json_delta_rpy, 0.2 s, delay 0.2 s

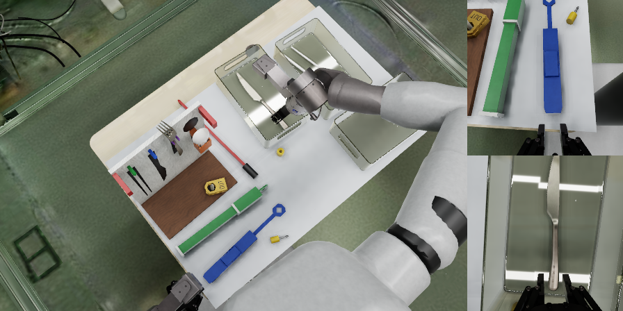R 399 -376 55, 24 1 -97, 0 -100 -1, 24. L 192 85 46, 4 -67 -75, -100 -6 0, 20. Camera 109 34 1206, 23 -20 -95, -64 -77 0

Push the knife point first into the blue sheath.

{"right": {"position": {"x": -0.2, "y": 0.0, "z": -5.6}}, "left": {"rotation": {"roll": 0.0, "pitch": -0.1, "yaw": -0.1}}}
